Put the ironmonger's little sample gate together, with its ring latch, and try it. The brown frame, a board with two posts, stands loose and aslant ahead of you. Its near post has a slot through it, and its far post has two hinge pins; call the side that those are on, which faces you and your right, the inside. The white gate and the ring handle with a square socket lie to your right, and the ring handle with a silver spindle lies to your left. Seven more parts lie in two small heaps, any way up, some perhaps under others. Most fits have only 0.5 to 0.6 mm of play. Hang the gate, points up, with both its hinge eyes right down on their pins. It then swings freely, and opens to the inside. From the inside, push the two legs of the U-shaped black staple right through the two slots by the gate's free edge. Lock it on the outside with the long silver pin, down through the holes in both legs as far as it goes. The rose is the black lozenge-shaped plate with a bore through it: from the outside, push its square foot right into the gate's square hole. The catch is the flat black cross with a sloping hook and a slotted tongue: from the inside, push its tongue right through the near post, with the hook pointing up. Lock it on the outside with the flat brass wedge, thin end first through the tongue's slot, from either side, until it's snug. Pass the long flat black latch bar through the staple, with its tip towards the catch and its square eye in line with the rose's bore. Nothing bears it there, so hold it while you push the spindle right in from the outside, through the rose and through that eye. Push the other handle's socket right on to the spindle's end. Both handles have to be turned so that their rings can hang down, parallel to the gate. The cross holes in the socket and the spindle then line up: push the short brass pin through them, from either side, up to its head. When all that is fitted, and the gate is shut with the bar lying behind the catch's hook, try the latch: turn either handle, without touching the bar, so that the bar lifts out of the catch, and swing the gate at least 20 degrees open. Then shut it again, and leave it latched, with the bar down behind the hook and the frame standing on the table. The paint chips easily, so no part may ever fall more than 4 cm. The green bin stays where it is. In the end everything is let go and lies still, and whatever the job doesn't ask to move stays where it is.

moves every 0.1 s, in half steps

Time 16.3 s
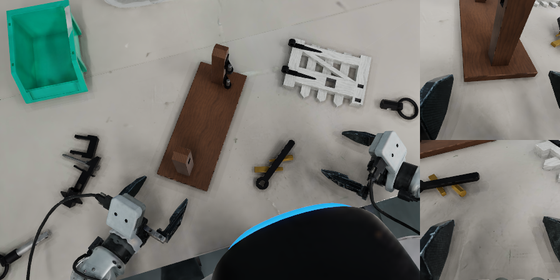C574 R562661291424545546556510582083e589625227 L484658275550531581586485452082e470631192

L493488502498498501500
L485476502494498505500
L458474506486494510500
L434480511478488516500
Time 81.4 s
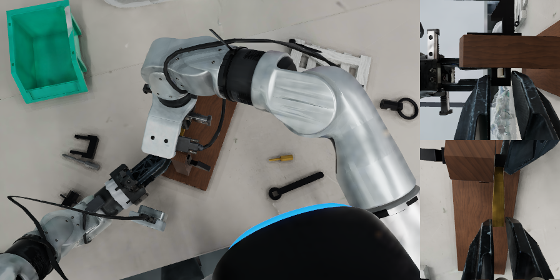C574 R492643299502599489404505526011e530583285 L488642290578498563503600500016e442606232

R501504502
R501504502
R502504501
R502504501
R501502498
hold
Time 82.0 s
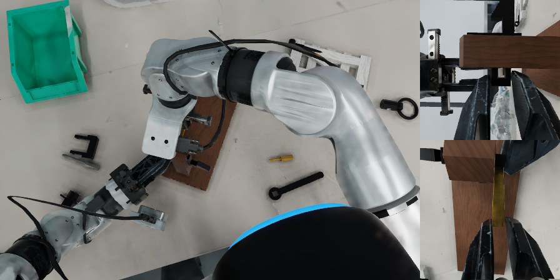C574 R492643299502599489404505526011e530583285 L488642290578498563503600500016e442606232

R501498498502500499491
R498498499
R496498499502496499491
R496500499500498500491
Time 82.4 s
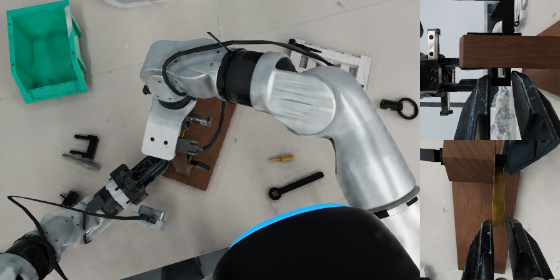C574 R492643299503599490404506526011e530583285 L488642290578498563503600500016e442606232

R497504497
R501504496498500501491
R504504495498502501491
R504500493500502500491
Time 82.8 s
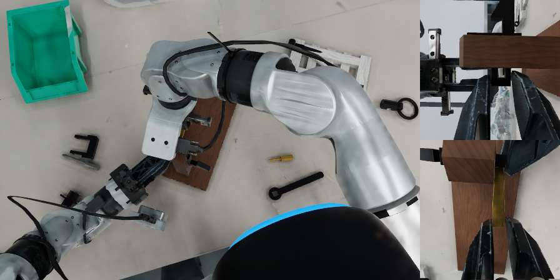C574 R492644299503600490404505527011e530583285 L488642290578498563503600500016e442606232

R504494493
R500494494
R495494494501496498491
R496496493498496499491
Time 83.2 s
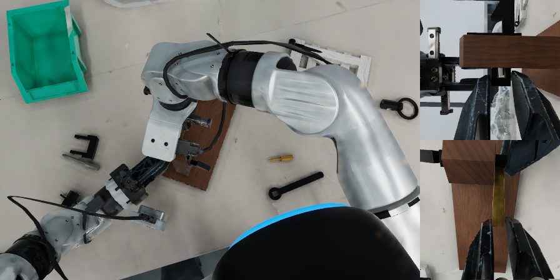C574 R492644299503600492404505528011e530582285 L488642290578498563503600500016e442606232

R498498493
R496500493
R496498493
R496498493
R498498493
R498498493
R496498493
R496498493
R496498493
R496498493
R498498493
R498498493
R496498493
R496498493
R499494498500498500491
R501490504502500501491
R502490507
R502492509
R502492509
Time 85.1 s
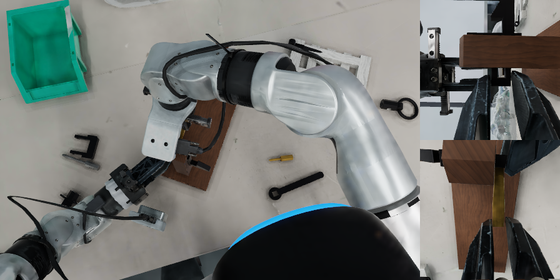C574 R492644299503600492404505527011e530582285 L488642290578498563503600500016e442606232

R502492507
R502492507
R502492507
R502492507
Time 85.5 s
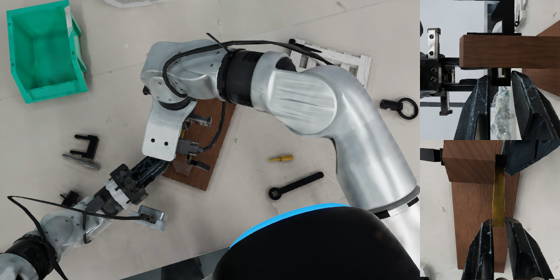C574 R492643299503600491404505526011e530582285 L488642290578498563503600500016e442606232

R502494507
R502494507
R502496507
R503496505
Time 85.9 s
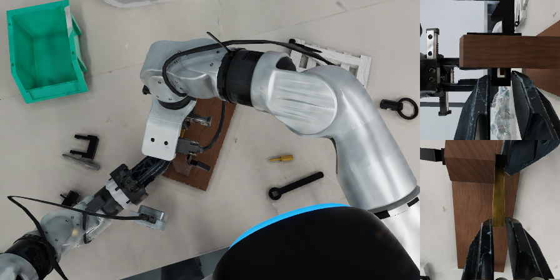C574 R492643299503600491404505526011e530582285 L488642290578498563503600500016e442606232

R503498505
R503498505
R503500505
R501500502
hold
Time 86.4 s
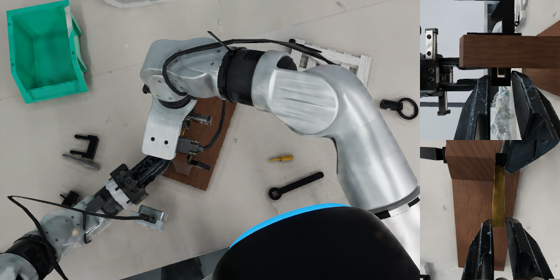C574 R492643300503600492404505526011e530582285 L488642290578498563503600500016e442606232

R503500505502502499491
R502498507504502499491
R501498504
hold
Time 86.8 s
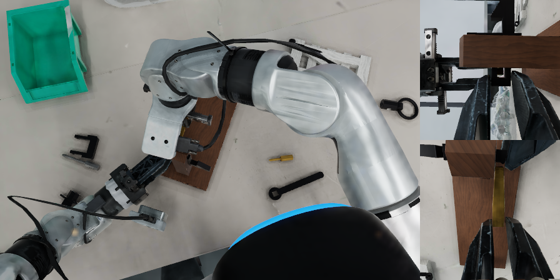C574 R492642300503600493404505527011e530581285 L488642290578498563503600500016e442606232

R498500499
R499500498
hold
R499502496
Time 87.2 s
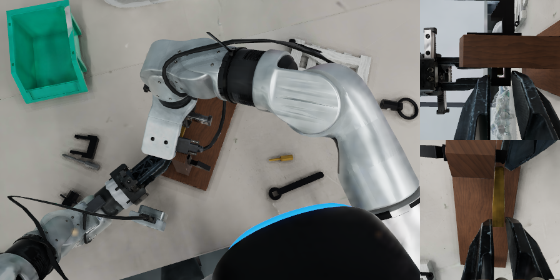C574 R492642300503600493404505528011e530581285 L488642290578498563503600500016e442606232

R499500496
R499498496502500499491
R497498497
R494500498500496500491
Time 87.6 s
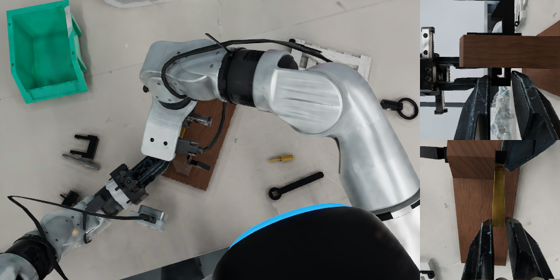C574 R492642300504600495404505528011e530580285 L488642290578498563503600500016e442606232

R494504498
R495508496
R497510495498500501491
R500510494
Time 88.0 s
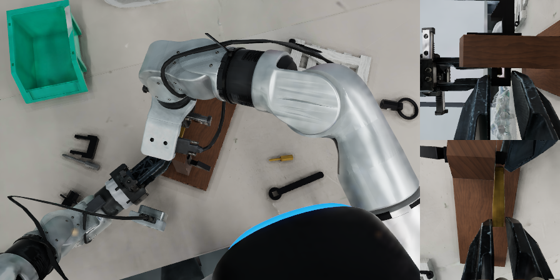C574 R492642300504600494404505527011e530581285 L488642290578498563503600500016e442606232

R500506494
R500502494
R500500494
R497500495
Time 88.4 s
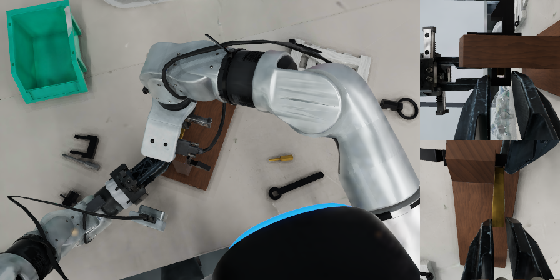C574 R492642299503600494404505528010e530581285 L488642290578498563503600500016e442606232

R497500495
R497500495
R497502495
R497502495
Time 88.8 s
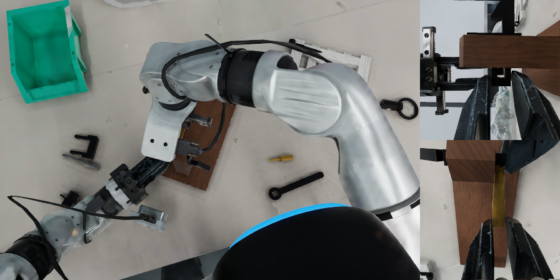C574 R492642300503600494404505528010e530581285 L488642290578498563503600500016e442606232

R497502495
R497502495
R497502495
R497502495
R499500496
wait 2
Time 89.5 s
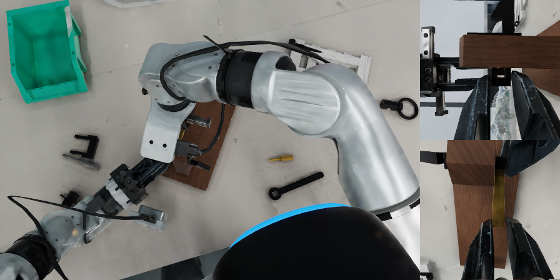C574 R492642299504600494404505527010e530581285 L488642290578498563503600500016e442606232

hold
R499500496
R498500493
R497500491
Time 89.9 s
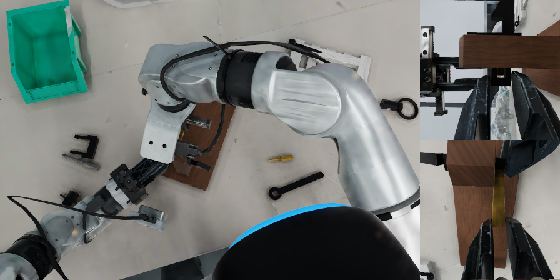C574 R492642298503600494404505527010e530580285 L488642290578498563503600500016e442606232

R496502486
R497500489
R497500489
R497500489502498499491
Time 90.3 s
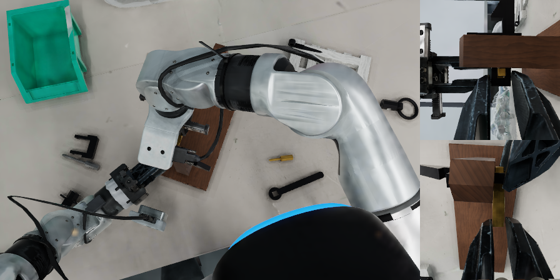C574 R491642296503600494404505527010e530579284 L488642290578498563503600500016e442606232

R495500490505496497491
R495502488500496500491
R497504489494498500491
R500504487494502500491
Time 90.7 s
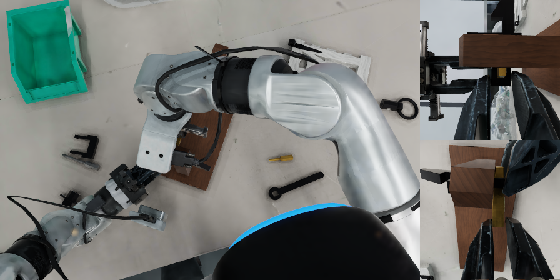C574 R491642296504600494404505527011e529579284 L488642290578498563503600500016e442606232

R500504485496506501491
R498502485500504500491
R496498484504502499491
R494500484502494499491
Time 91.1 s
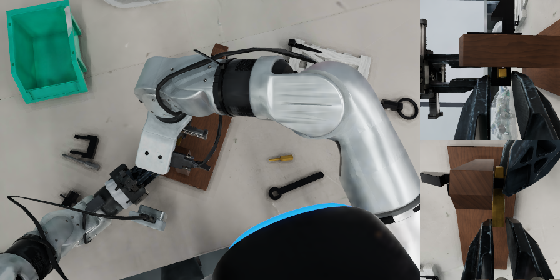C574 R491642296503600497405504531011e529578283 L488642290578498563503600500016e442606232

R493500483501490498491
R493502483494488500491
R493506483489488501491
R495506482489494503491
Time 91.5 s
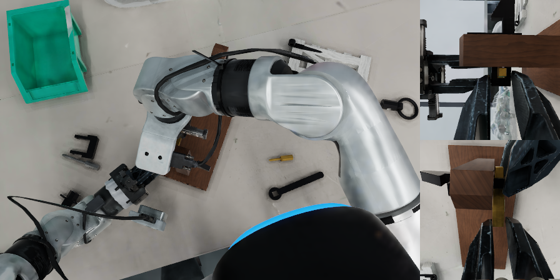C574 R491642296504600496404505529011e529578283 L488642290578498563503600500016e442606232

R498506480489500501491
R498504487494498500491
R497502495496498501491
R499502496498496499491
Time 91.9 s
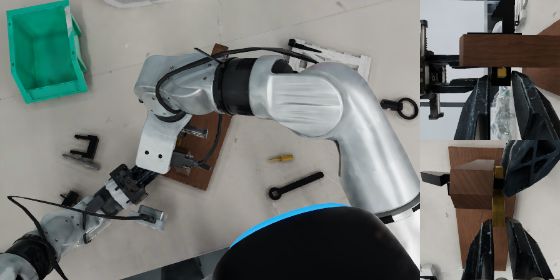C574 R491642296503600495404505529010e529578284 L488642290578498563503600500016e442606232

R499502496
R500502494
R500502494
R500502494
R497502495
R497502495
R499502496
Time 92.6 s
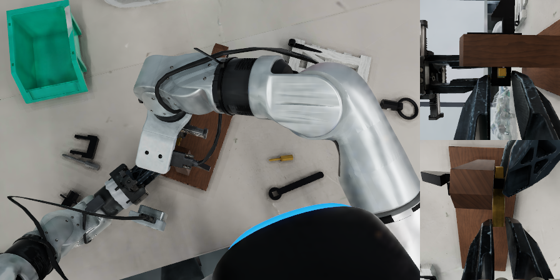C574 R491642296504600495404505529010e530579284 L488642290578498563503600500016e442606232

R499502496
R499502496
R499502496
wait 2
R500508494483500507491
R499514489467502513491
R496512486474498511491
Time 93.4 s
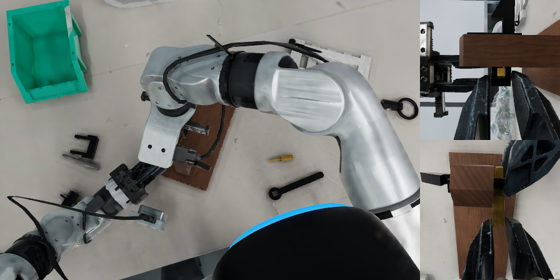C574 R491643295499599486404503528010e531581285 L488642290578498563503600500016e442606232

R496504486489496503491
R494504484494494500491
R493506483491492502491
R493506481489494503491
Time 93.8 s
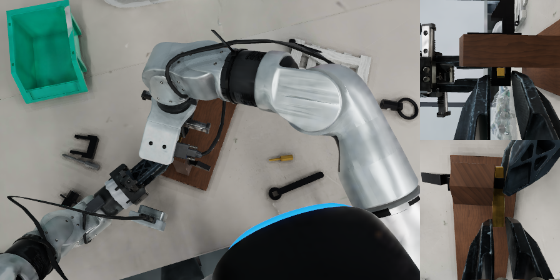C574 R491643295499599483404504527010e531583286 L488642290578498563503600500016e442606232

R494508479489500503491
R496506478493504502491
R497504476496506501491
R495504475498502499491
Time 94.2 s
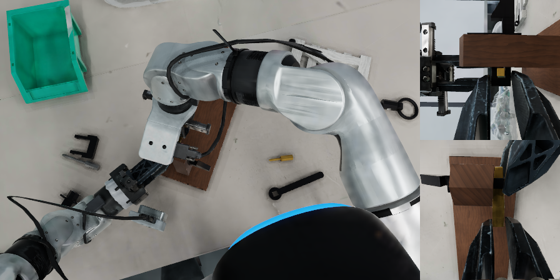C574 R491643295498599484405503530010e532582286 L488642290578498563503600500016e442606232

R495504475498496499491
R492504477494490500491
R492506479491488502491
R494506484491490502491
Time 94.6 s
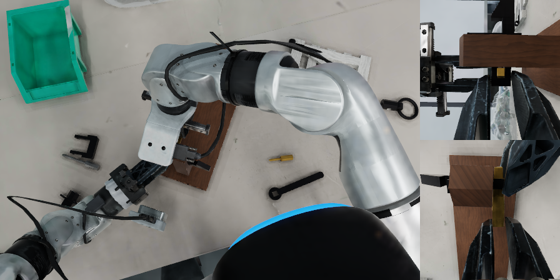C574 R491643295499599485404503529010e531582286 L488642290578498563503600500016e442606232

R497506489491494502491
R498506491491498502491
R498504491493498502491
R497504491
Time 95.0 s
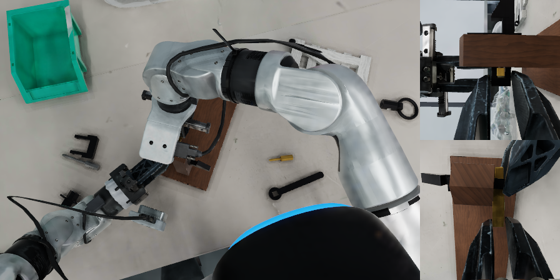C574 R491643295498598482404503527010e531583286 L488642290578498563503600500016e442606232

R497504489
R497504491
R499504489
R499504489
R497504489
R497504489
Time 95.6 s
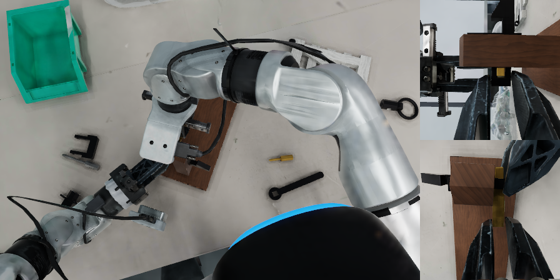C574 R491643295498598482404503527010e531583286 L488642290578498563503600500016e442606232

R497504491
R498504491
R497504491
R497504489
R498504491
R499498496510498495491
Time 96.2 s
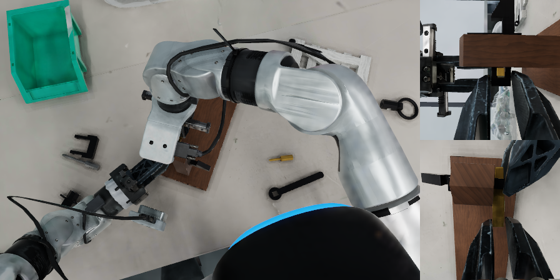C574 R491643295499599483404503527010e531583286 L488642290578498563503600500016e442606232

R500492500524498490491
R500494500521498492491
R501498496509500497491
R500502494500502500491
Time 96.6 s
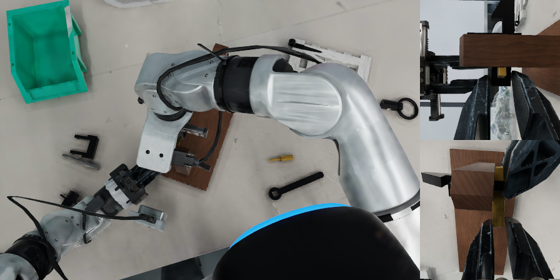C574 R490642295503600493404504527010e530579284 L488642290578498563503600500016e442606232

R500502492498504499491
R499500489500502500491
R496500486502500499491
R494500484500494500491
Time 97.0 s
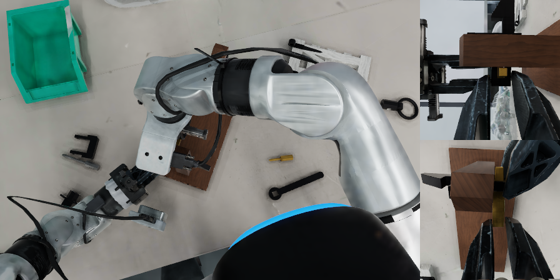C574 R490642295503600495404504528010e529578284 L488642290578498563503600500016e442606232

R494500484496492501491
R493502481491492502491
R493504481489494503491
R496504480489500503491
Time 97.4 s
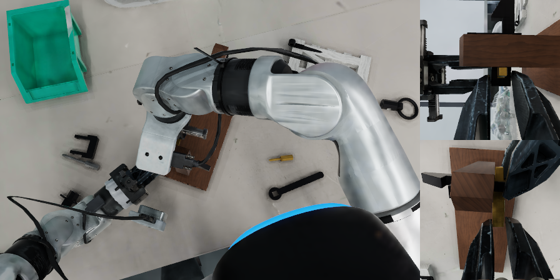C574 R490642295503600495404505527010e529578284 L488642290578498563503600500016e442606232

R496502478493504502491
R497502476496504501491
R496500478500502500491
R494500477498494501491
